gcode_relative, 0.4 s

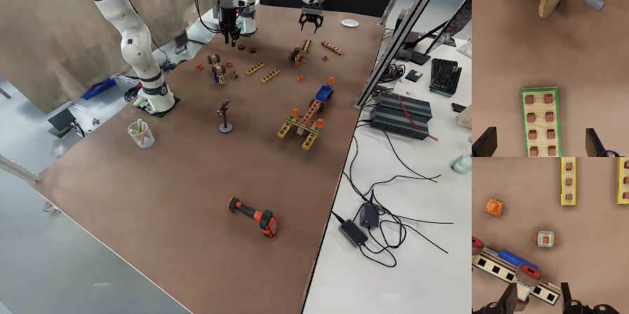R 222 -114 224, 0 0 -100, 97 -23 0, 48. L 517 434 134, 0 0 -100, -100 -7 0, 86. Camera 821 -1087 765, -29 48 -83, 87 49 -2

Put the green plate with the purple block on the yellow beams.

T1 G91 G1 X0.0 Y0.0 Z0.0 A0.0 B0.0 C0.0 S47.4
T2 G91 G1 X4.5 Y27.4 Z-27.5 A-0.2 B-0.3 C1.2 S85.8
